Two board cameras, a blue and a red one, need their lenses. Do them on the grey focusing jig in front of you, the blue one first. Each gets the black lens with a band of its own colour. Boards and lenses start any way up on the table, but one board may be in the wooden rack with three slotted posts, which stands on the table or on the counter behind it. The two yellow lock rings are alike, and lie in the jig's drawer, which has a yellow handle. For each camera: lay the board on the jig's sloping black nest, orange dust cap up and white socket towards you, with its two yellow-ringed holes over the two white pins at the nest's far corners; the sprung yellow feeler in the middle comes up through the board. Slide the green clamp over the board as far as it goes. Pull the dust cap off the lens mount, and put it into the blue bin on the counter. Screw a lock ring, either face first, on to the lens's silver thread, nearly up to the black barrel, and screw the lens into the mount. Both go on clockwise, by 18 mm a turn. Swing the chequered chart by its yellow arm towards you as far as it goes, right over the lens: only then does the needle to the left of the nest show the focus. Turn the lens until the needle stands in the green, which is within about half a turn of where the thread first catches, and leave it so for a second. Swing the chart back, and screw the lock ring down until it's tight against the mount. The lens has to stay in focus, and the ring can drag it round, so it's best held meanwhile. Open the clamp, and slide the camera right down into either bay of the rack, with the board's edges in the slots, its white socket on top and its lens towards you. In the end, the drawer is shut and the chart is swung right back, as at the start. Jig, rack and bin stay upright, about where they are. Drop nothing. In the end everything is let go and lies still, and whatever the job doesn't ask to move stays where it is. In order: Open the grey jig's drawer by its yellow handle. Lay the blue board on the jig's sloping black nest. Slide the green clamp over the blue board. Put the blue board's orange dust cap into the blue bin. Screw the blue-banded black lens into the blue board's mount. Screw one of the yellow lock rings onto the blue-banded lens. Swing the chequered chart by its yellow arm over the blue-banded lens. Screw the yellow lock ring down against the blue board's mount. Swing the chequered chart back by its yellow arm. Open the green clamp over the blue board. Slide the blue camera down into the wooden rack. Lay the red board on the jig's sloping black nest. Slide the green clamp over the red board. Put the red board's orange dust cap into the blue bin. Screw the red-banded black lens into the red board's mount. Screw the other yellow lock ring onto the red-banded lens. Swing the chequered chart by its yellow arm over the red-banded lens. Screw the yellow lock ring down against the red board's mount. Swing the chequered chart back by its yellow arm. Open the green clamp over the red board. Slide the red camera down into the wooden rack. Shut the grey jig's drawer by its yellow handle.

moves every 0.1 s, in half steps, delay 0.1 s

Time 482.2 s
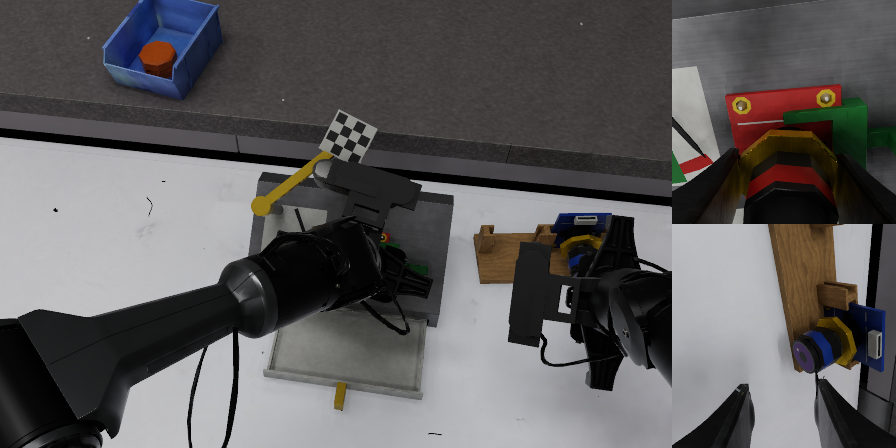C555 R564662342510584554515445582031 L505664356507582557595512471046

L500502500511546535490
L500502500510542533490
L500502498510540531490
L500502498510540531490
L500502500509538529490
